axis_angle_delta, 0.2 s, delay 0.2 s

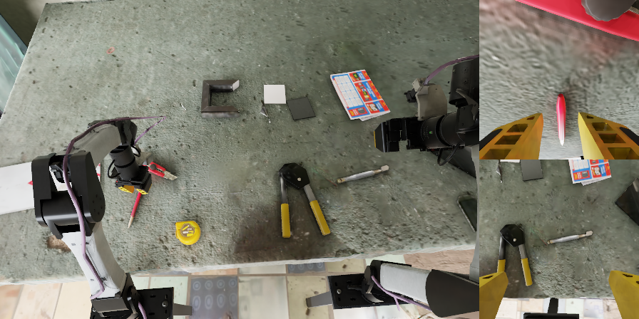R 275 -349 314, 47 2 -89, 2 -100 -1, 94. L 322 325 27, -25 2 -97, -20 -98 3, 34. Camera -40 18 847, 48 -1 -88, -7 -100 -2

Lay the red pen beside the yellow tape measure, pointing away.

right position: 0.0 0.0 0.0; gripper: 9.4
left position: -0.5 0.0 -1.3; rotation: 0.93 0.29 -0.24 1.7; gripper: 3.4
